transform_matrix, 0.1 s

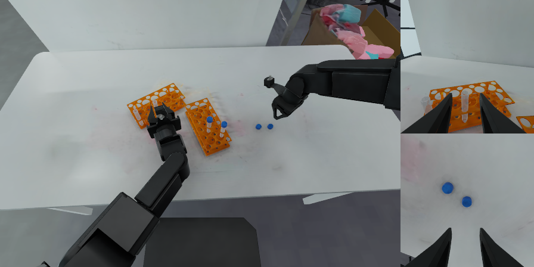R 602 -272 97, 0 1 -100, 64 -76 0, 36. L 590 160 145, 93 37 1, 37 -93 -1, 36. Base. Camera 221 24 623, 49 -1 -87, 0 -100 1
right matrix: 0.765 0.644 0.002 0.602 0.644 -0.765 0.007 -0.272 0.006 -0.004 -1.000 0.097; gripper: 0.036
left matrix: -0.009 0.367 0.930 0.590 -0.012 -0.930 0.366 0.160 1.000 -0.008 0.013 0.145; gripper: 0.036
base: 0.000 0.000 0.000

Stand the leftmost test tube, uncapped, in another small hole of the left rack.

right matrix: 0.765 0.644 0.002 0.602 0.644 -0.765 0.008 -0.272 0.007 -0.005 -1.000 0.098; gripper: 0.037
left matrix: -0.010 0.366 0.930 0.590 -0.012 -0.930 0.366 0.160 1.000 -0.007 0.014 0.146; gripper: 0.037
base: 0.000 0.000 0.001
